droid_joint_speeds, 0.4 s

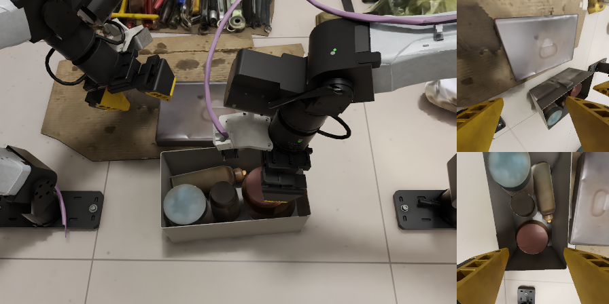R joints 84 88 71 -58 -3 -8, 26 -37 135, -2 25 -97, 100 5 -1, 81. L joints -35 69 53 -59 24 -30, 151 170 135, -5 -46 -89, -14 -87 46, 93. Camera -258 -6 707, 47 5 -88, 2 -100 -5

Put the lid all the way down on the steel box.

[-0.27, -0.03, -0.07, 0.09, -0.16, 0.28, 0.00, 0.21, 0.36, -0.20, 0.54, 0.09, -0.09, 0.00]
